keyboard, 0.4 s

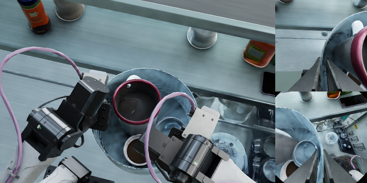R 130 787 229, 25 79 56, 90 3 -44, 12. L -100 794 313, 18 81 56, 97 -6 -24, 13. Camera 881, 0 92 40, 100 0 0

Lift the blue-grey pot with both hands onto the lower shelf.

R> a16 r32 w46 i2 q4 j2 x12 L> a16 r31 w28 i1 q3 j1 x13
